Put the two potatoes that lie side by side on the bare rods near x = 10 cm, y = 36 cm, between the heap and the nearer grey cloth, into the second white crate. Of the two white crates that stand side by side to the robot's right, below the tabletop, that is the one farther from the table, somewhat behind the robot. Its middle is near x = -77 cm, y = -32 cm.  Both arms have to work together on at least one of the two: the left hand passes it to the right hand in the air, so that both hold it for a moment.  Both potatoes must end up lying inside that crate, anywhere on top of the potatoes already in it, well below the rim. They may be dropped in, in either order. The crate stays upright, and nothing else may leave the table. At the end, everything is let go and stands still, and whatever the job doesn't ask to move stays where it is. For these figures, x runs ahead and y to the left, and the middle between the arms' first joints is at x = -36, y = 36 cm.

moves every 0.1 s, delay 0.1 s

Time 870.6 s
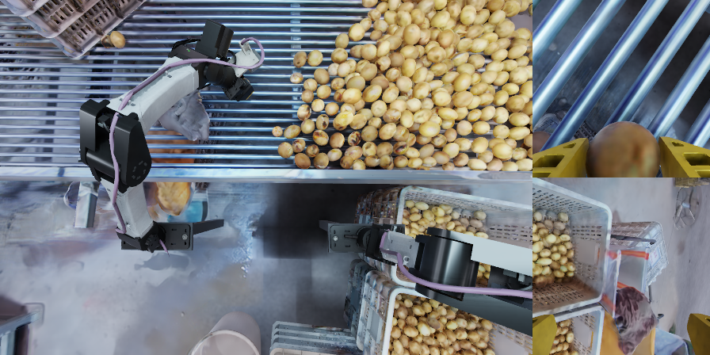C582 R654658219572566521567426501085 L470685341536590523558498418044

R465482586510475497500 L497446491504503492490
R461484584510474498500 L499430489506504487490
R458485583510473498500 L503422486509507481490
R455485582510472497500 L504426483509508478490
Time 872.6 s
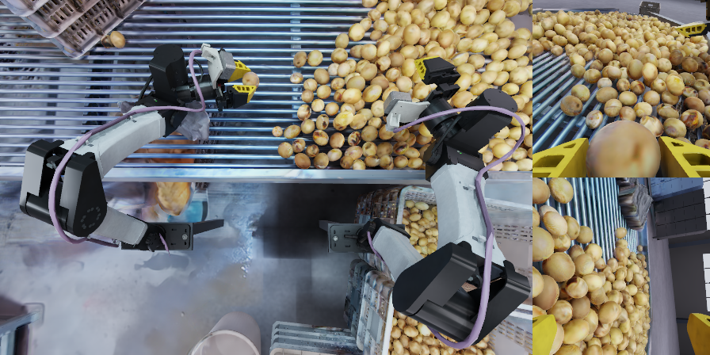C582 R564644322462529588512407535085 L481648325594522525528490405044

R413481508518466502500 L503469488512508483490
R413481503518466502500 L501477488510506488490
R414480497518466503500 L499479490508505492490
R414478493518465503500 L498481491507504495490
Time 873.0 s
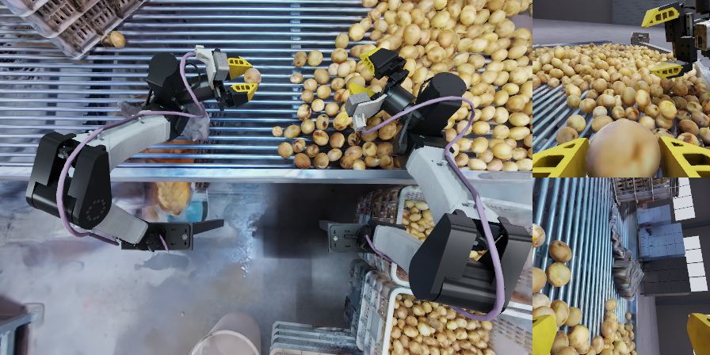C582 R536644325433518572503404527085 L483643325597507522523493403044

R416476489519466504500 L497486492505503496490
R418474487519466504500 L497490493504503498490
R429477484518470504500 L497491493504503498490
R440480483516474504500 L497493493504502499490
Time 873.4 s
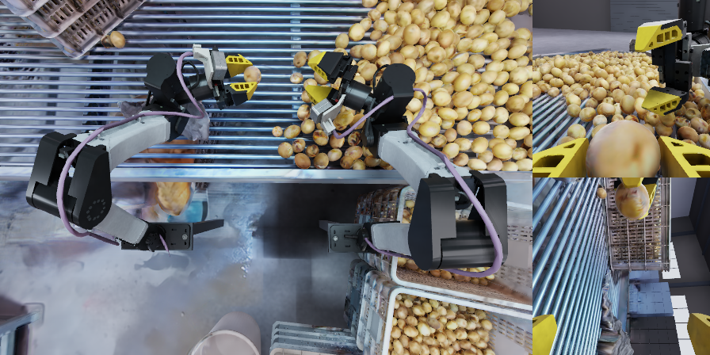C582 R510643323412509546498401515085 L483641324598504521522495402044

R458482485513482504500 L497493494503502499490
R471484487510487503500 L498493495503501499490
R485485490507492503500 L498491497503501499490
R492486493506495502500 L499492498503500499490
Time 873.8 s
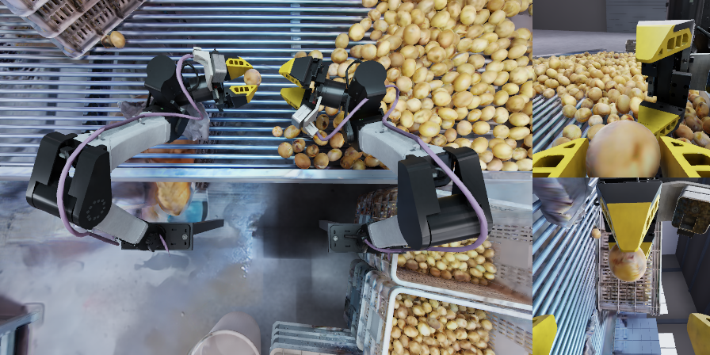C582 R496642319405503530499400506085 L483641323598503519519496402044

R496488495504496502500 L499492499
R496490495503497502500 L499494499
R496490496503497502500 L499496500
R497490496502498502500
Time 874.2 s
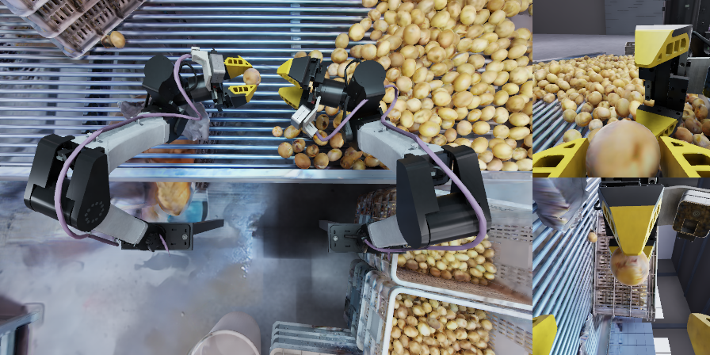C582 R496641319404502528499400504085 L483639322598502519519498402044

R497492496
R497494497 L500502501
R498495498 L500502501
R500496499 L500502501
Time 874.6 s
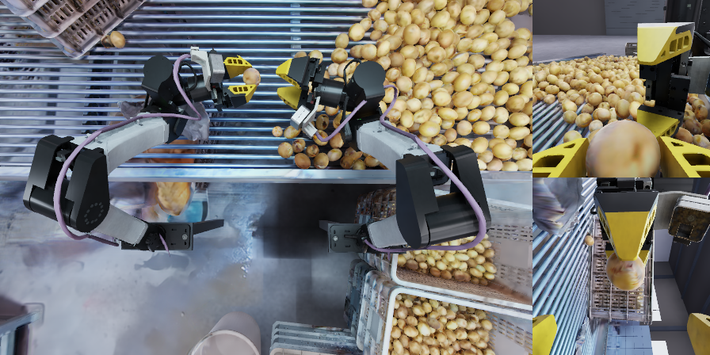C582 R495640318404500526501400503085 L483639322598502519519498402044

R500497500
R501497500
R501497500
R501498500
R501498500
R501497500
R501498500
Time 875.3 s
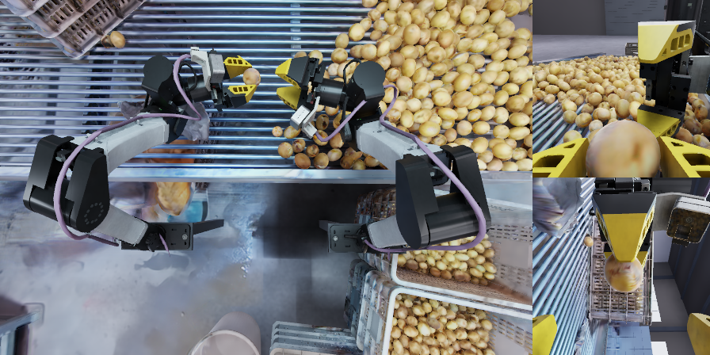C582 R495639318403500526501400503085 L483639322598502519519498402044

hold
hold
hold
hold
R493501501500500499490
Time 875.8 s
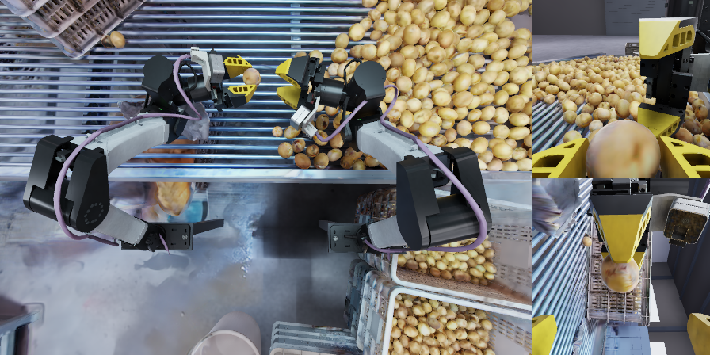C582 R495638318403499526501400502085 L483639322598502519519498402044

R485500502500500499490
R472500506500500499494
R462501508
R462506513
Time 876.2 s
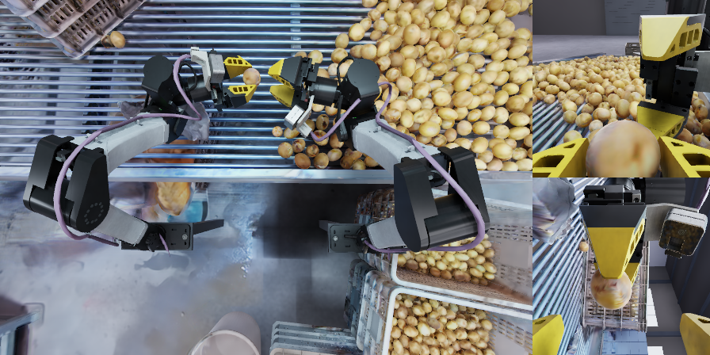C582 R489636317403498523502400500076 L483639322598502519519498402044

R465513516496504499500
R476517516495505498500
R483515513496504498500
R492513510497504498500
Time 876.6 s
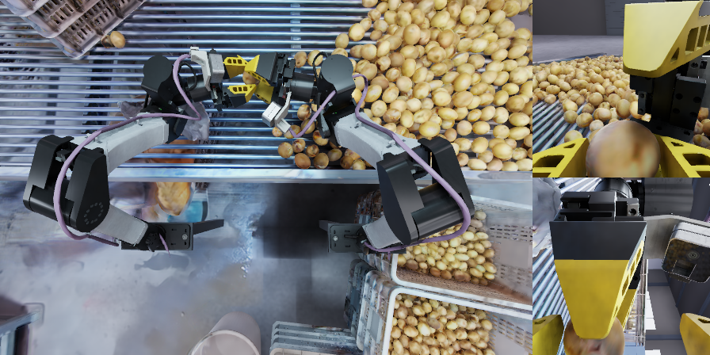C582 R478635319403498522502400499076 L483639322598502519519498402044

R497514509497503498500
R498515507497503498460
R498515506497502498460
R498510505499502499460 L500503500
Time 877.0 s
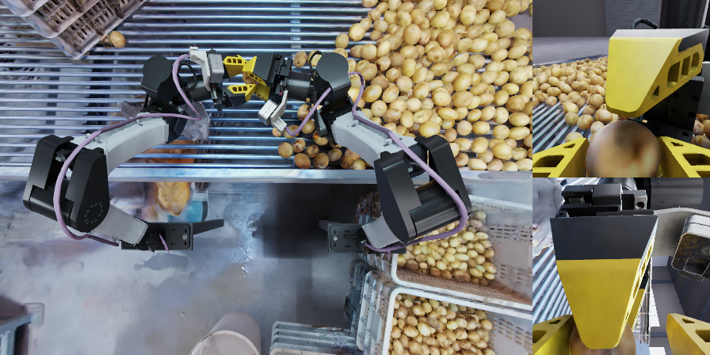C582 R477637320403500524500400503048 L483638322598501519519500402044

R498501504503502500463 L500505500497501501490
R498501503502502500464 L500505500
R499501503502502500464 L500505500
R499500503502502500464 L501504500
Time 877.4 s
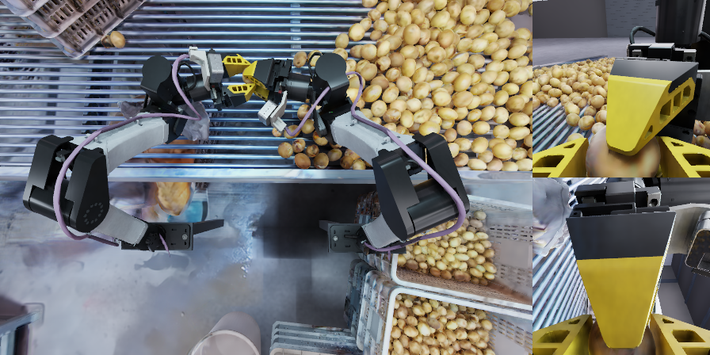C582 R477638320403501524500400504037 L482638322598501519519500402044

R499500503 L501504500
R500500503 L501503501
R500500503 L501503501
R501499502 L501502501
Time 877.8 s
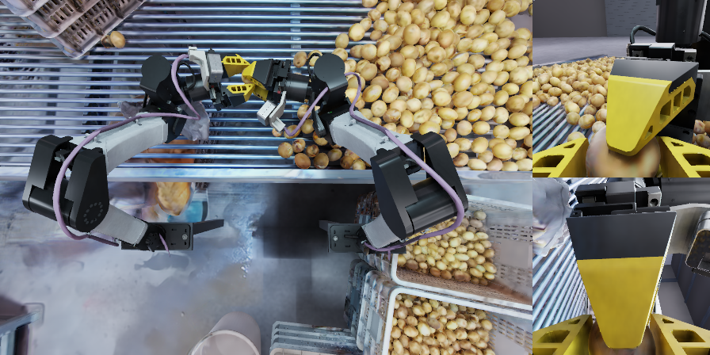C582 R477639320403501524500400504037 L482638322598501519519500402044

R501499502 L501502501
R501498502 L501502500
R501499502
R501499501
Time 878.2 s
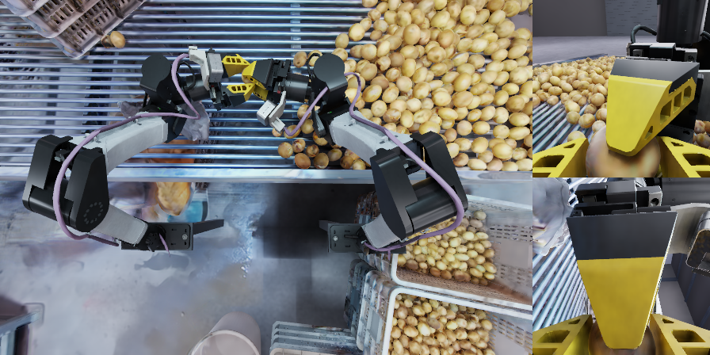C582 R477639321403501525500400505037 L482638323598502519519500402044

R501498501
R501498501
R500498501
R500498501
R501498501
R501498501
R500498501
R500498501
R500498500
R500498501
R500498500
R500498500
R500498500
R500498500
R500498500
R500498500
R500498500
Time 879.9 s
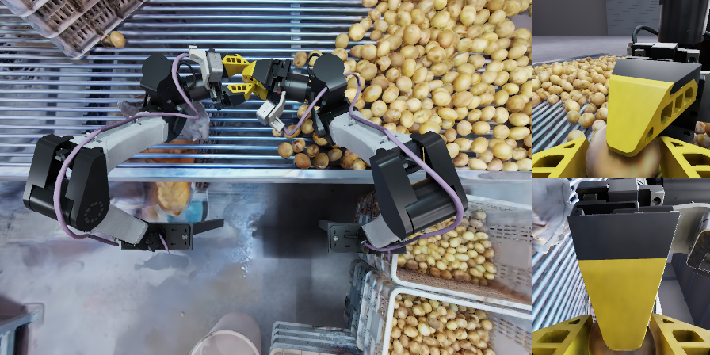C582 R477639321403501526500400504037 L482638323598502520520499402044

R500498500 L500500499500500500524
R500498499 L500500499500500500524
L500501499500500500522
R500507495492497501490 L498495502508499500500
